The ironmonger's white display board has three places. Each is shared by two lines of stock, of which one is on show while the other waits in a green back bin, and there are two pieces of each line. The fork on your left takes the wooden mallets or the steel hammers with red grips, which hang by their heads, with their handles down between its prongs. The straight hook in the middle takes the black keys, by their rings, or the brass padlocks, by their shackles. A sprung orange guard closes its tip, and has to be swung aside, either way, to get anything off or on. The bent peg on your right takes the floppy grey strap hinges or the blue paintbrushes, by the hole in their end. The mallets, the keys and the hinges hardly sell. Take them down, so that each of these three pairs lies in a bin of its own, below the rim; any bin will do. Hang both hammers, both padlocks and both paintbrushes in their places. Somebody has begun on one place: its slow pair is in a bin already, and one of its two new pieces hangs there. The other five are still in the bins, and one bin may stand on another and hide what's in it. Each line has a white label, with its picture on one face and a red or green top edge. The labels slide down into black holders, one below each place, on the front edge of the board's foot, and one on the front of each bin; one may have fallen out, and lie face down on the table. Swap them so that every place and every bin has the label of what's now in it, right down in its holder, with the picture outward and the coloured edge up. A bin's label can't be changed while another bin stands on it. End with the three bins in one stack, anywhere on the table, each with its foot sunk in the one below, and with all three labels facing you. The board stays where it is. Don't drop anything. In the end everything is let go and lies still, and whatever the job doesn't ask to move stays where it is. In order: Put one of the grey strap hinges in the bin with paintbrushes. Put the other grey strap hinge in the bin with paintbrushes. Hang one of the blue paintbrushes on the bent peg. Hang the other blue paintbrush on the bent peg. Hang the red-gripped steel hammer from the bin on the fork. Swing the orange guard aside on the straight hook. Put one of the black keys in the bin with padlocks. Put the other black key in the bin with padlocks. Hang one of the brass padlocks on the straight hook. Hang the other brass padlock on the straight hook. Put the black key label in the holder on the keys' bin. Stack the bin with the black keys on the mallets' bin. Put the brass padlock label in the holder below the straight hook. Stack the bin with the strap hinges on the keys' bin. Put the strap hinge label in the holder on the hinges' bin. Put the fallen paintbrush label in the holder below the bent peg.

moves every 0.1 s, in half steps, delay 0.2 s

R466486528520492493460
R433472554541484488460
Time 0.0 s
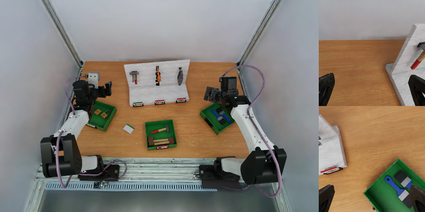C560 R577691377504575566598512481092 L429687396517535592598492485093

R395492584561476482467
R376504605577474481492
R378520618586480482495
R380518624592484487500
R397490617591490496500
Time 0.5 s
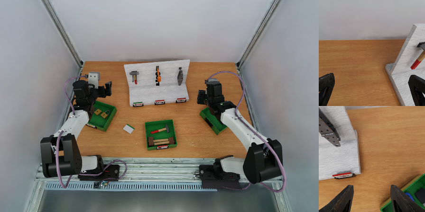C560 R561699384497562578600506498046 L429687396517535592598492485093

R406468608590492501500
R420458588581496506500
R438450567570498508500
R460436547559500509500
R473430537550502511500
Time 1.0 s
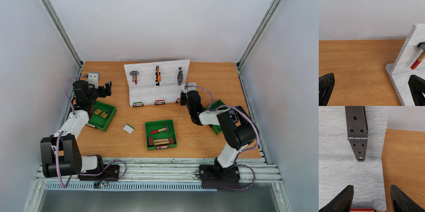C560 R543714400491537593599498511046 L429687396517535592598492485093

R483434527539504509500
R487442519527504507500
R492444516522504506500
R492448513519502506500
R492452513518502504500
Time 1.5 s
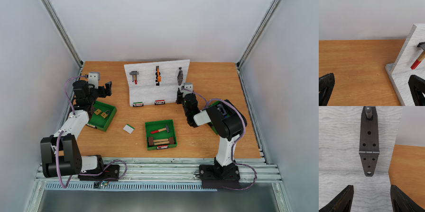C560 R539712404489521597599498511046 L429687396517535592598492485093

R492454513516502505500
R494460512514502505500
R494470509510502503500
R498484504
R498494501
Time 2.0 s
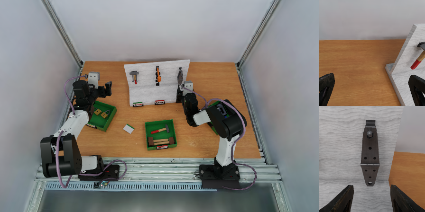C560 R538707405490515598599500511046 L429687396517535592598492485093

hold
hold
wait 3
R498492521517498503500
R495482544535498504500
R493498555532498504500
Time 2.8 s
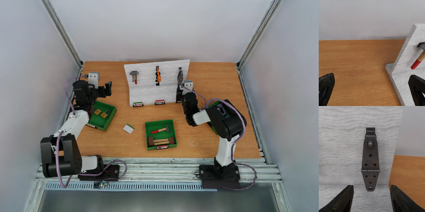C560 R538706406490512599600500510046 L429687396517535592598492485093

R494518554518498501500
R502508540510498500500
R504492536507498502500
R504494522
R504506512
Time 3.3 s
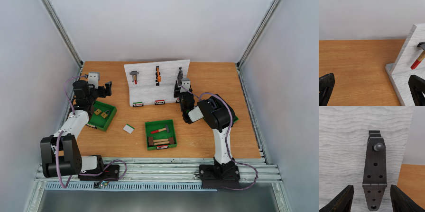C560 R536707415491501600600500509046 L429687396517535592598492485093

R505518504
R504520502
R505520504
R505520504
R504518502
R503514500
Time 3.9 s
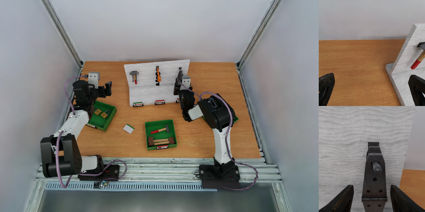C560 R536705417491498600600500509046 L429687396517535592598492485093

R499506498
R499504498
hold
hold
hold
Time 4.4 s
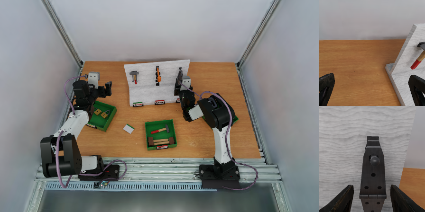C560 R536706417489499599599500511046 L429687396517535592598492485093

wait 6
R502502499500500500460
R502502499500500500460
R502502499500500500469
R502502499500500500470
R502502499500500500470
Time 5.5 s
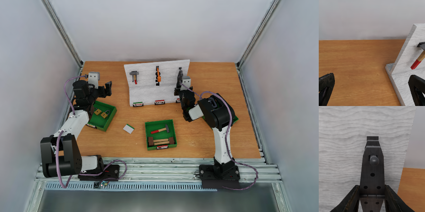C560 R536706417489499599599500511030 L429687396517535592598492485093

R502502499500500500470
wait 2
R501498487494500499490
R499494478487500499490
R501488457480500497490
R503482443472500496490
R508476433476502498490
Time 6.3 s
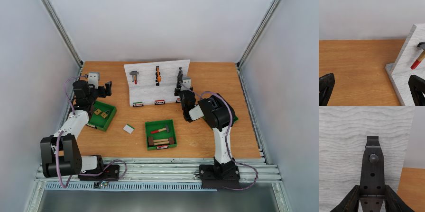C560 R536706416489500599599500511030 L429687396517535592598492485093

R507476431483504500490
R523470426478502496490
R540458422471498491490
R566450417457492485490
R578452416444486481490
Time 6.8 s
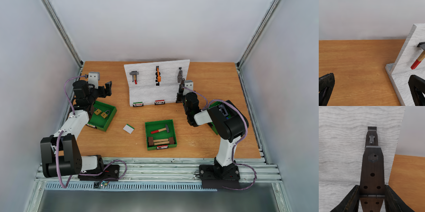C560 R539706403488516598599497513030 L429687396517535592598492485093

R590490413428480476490
R585534403412476468490
R576546398406470467490
R573542390406466467490
R576532383409464470490
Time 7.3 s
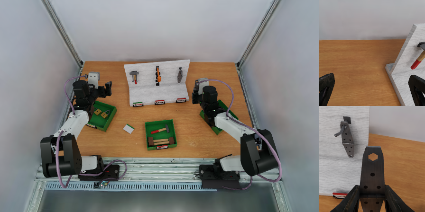C560 R559698389488552585598491519030 L429687396517535592598492485093

R577526378410464471490
R574522374411464473490
R573530373410464474490
R570534375414464476490
R565528379419466477490
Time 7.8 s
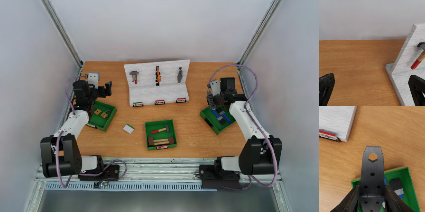C560 R576702375492585552594489533030 L429687396517535592598492485093

R551516396434470481490
R544506414447474484490
R533502434461480487490
R527500448470484490490
R516494464481488491490
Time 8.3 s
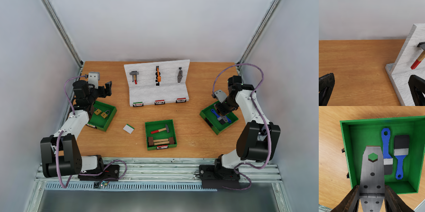C560 R588710359497599511587497549030 L429687396517535592598492485093

R510486476488490494490
R506482481492494496490
R504482482492496496490
R503482483493496498490
R503482483493496498490
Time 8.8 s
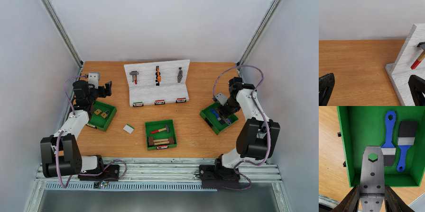C560 R590712356499600504585499553030 L429687396517535592598492485093

R502484486493496498490
R500486490
R500492493
R498498494
hold
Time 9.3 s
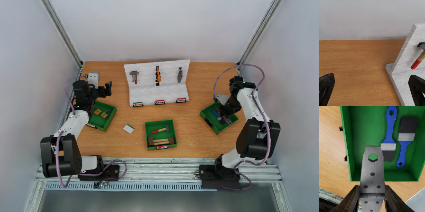C560 R591710355500600501584499554030 L429687396517535592598492485093

hold
hold
hold
R484526536508504501490
R470552571513506501490
R459582589514504502490
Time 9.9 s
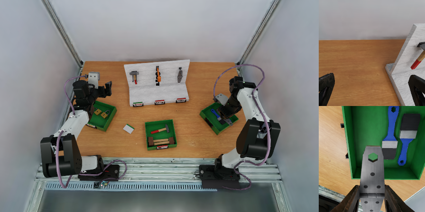C560 R591709354501600500584500554030 L429687396517535592598492485093

R451602590510504503490
R466604562507504502490
R478600534504504502490
R487588509
R492574499501504502490
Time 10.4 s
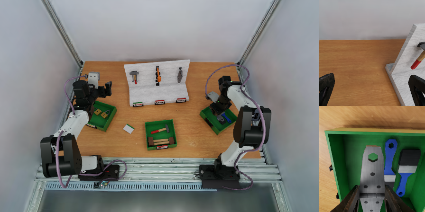C560 R585723366501600503583498555030 L429687396517535592598492485093

R492560496500504503490
R491552494
R490540490497502502490
R491532487
R491524487
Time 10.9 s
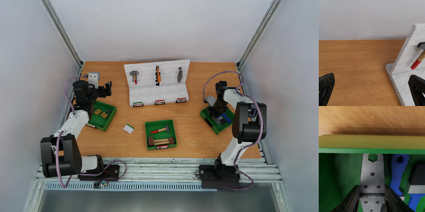C560 R585733366501600503584498555030 L429687396517535592598492485093

R491520487
R491522484494502502490
R491520484494502502490
R491520484494502502490
R492518486
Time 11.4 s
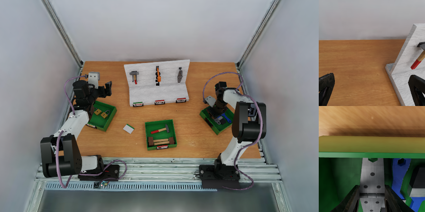C560 R585734367501600503584498555030 L429687396517535592598492485093

R494512492
R497504500
hold
hold
hold
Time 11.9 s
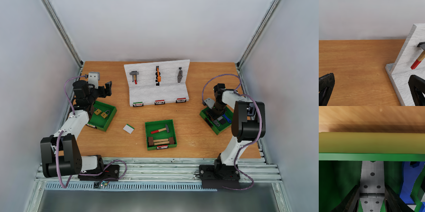C560 R584736365501600500584499554030 L429687396517535592598492485093

hold
R500500500501500502516
R500500500501500502516
R500500500500500500516
hold
hold
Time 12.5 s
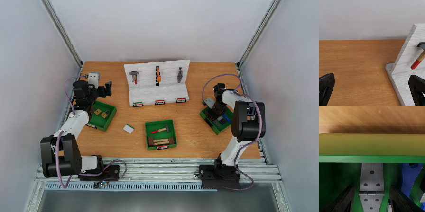C560 R584736365501600501584499554044 L429687396517535592598492485093

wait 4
R499472498
R499444496
R499416498
R498390507
R475370523531504495500
R451366528550506491500
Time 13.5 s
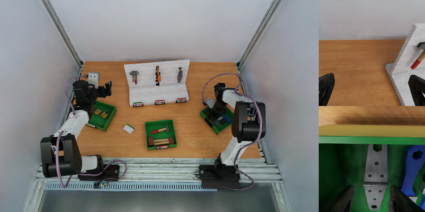C560 R584733363500600498584501554045 L429687396517535592598492485093

R429370532567510491500
R427380539576516492500
R435400550580522498500
R439408562582526504500
R438412575587528514500
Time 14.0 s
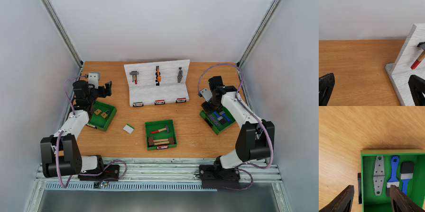C560 R571711367502596529583482552045 L429687396517535592598492485093

R438406585591528520500
R437408593593528529500
R436406596593528536500
R435412604593526543500
R434414607594524551500
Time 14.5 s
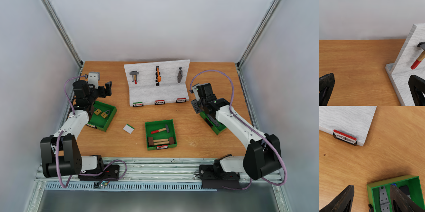C560 R556703375499576565589470535045 L429687396517535592598492485093

R433434618593522556500
R431452622589518561500
R445470614578516557500
R458470605573512553500
R474462586563510546500
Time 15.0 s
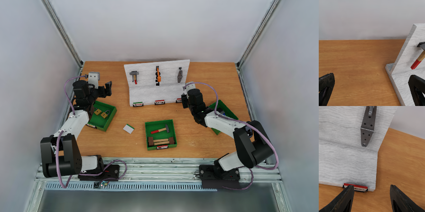C560 R543705391492546589596481518045 L429687396517535592598492485093

R487454567554508537500
R496442550546508529500
R498444541538506525500
R502446533530506518500
R504444526526506516500
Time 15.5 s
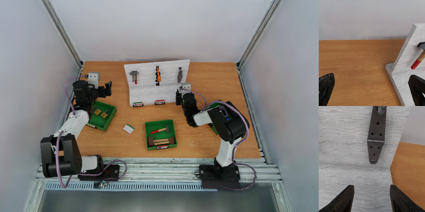C560 R537713402488526596599494513045 L429687396517535592598492485093

R505442524522504514500
R506442522521504512500
R505448521518504511500
R505450521517504510500
R503454518516504508500
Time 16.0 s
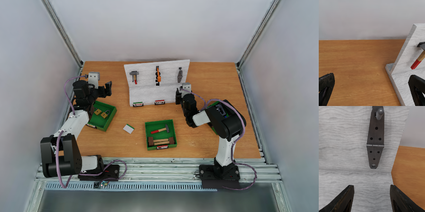C560 R537712404488521597599497513045 L429687396517535592598492485093

R501464514512502506500
R500478507508502504500
R502490503
hold
hold
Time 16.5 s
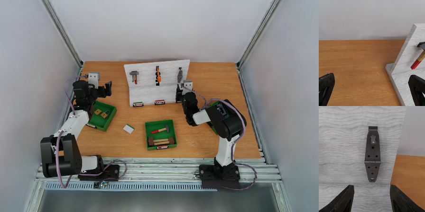C560 R537706406489513599599500511045 L429687396517535592598492485093

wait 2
R497494527513500501500
R492486553526500501500
R492496567527500500500
R491512563520498497500
R493510547514496495500
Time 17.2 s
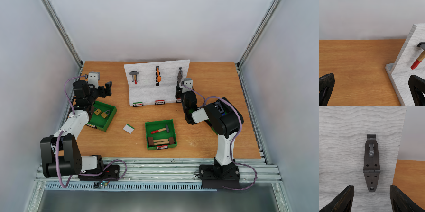C560 R537705411490507599600502510045 L429687396517535592598492485093

R489504540509496496500
R488498531506494495500
R486502525502494496500
R488506514501494494500
R489510505498494494500
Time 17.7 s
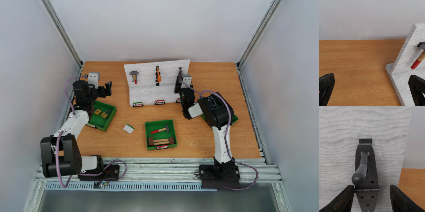C560 R537706421492499600600502508045 L429687396517535592598492485093

R490516500497494492500
R492518499497496492500
R492516499497496492500
R492516499497496492500
R493514498496496495500
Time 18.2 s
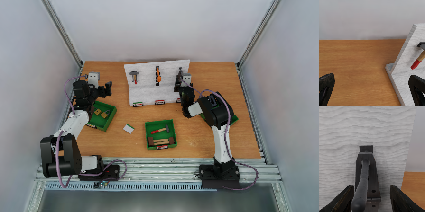C560 R537705423492497600600502508045 L429687396517535592598492485093

R493508498496496495500
R496506498
R499506498
R499506498
R502504499
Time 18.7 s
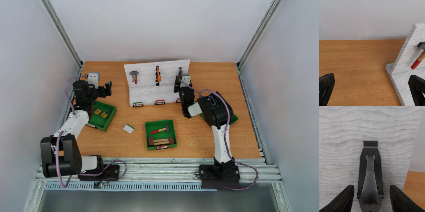C560 R536706423490498599599500510045 L429687396517535592598492485093

hold
hold
hold
hold
hold
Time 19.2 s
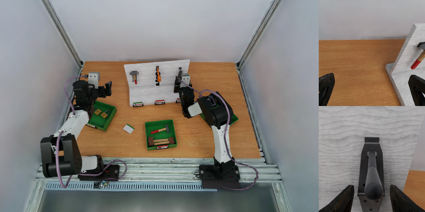C560 R536707423490500599599499510045 L429687396517535592598492485093

hold
R502498499501500502460
R502498499501500502460
R502498499501500502469
R502498499501500502470
R502498499501500502470
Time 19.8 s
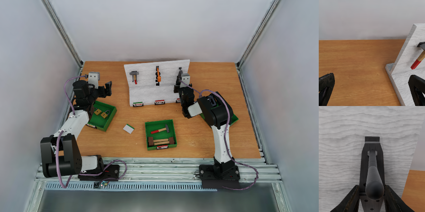C560 R536707423489500599599499511030 L429687396517535592598492485093

R502498499501500502470
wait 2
R501492487
R500488476498502501490
R503488456493502500490
R504488440487502499490
R508484433480502500490
R506478434478504501490
R506470434484504502490
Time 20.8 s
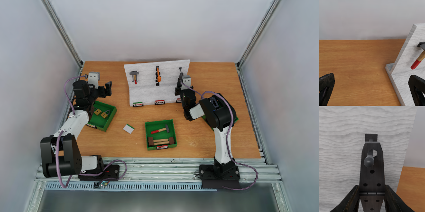C560 R537707416488504599599498512030 L429687396517535592598492485093

R506470434490506503490
R526470427482502496490
R544470421471498491490
R566474415453492483490
R577480412439486478490
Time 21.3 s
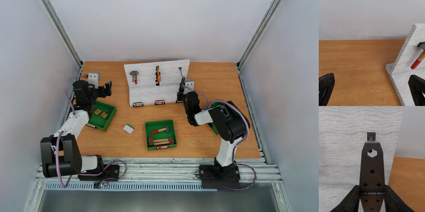C560 R539703403488515598599498513030 L429687396517535592598492485093

R587512409422480470490
R584548402408476465490
R576562398401470463490
R573560390401466466490
R575556379402466467490
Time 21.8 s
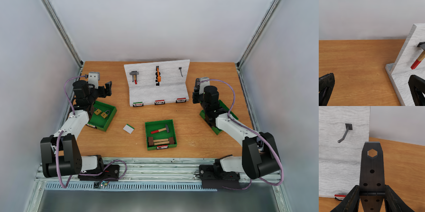C560 R558693390488544589598493517030 L429687396517535592598492485093

R576550373403464469490
R574548370404464471490
R575552369403464472490
R570556375408466475490
R565548379415468478490
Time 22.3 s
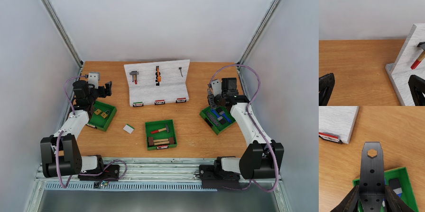C560 R576699374491584554594488533030 L429687396517535592598492485093

R551534396430470482490
R542522412441474484490
R534512431455478486490
R529508444462484488490
R519500459474488492490
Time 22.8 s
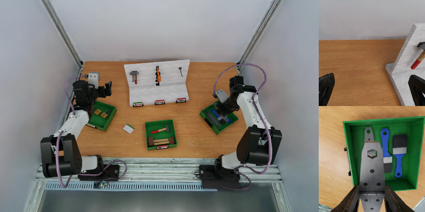C560 R587707358496599515588496548030 L429687396517535592598492485093

R513496471481490494490
R506492478485492496490
R504492482488494497490
R503492483488496497490
R503492483488496497490
